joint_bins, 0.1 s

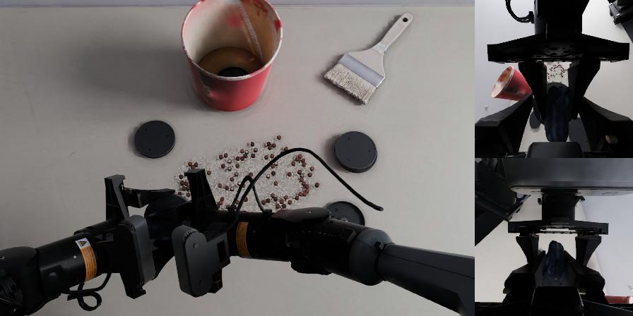R joints 54 96 -44 -52 -26 -1, 189 100 164, 18 86 -47, 82 13 56, 30. L joints -31 67 -15 62 -25 -6, 203 92 154, 47 -72 -52, -82 -13 -56, 73. Camera -2 -8 850, 40 1 -92, 0 -100 -1

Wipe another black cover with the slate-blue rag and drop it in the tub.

124 124 132 121 125 131 0 127 128 128 128 128 128 83
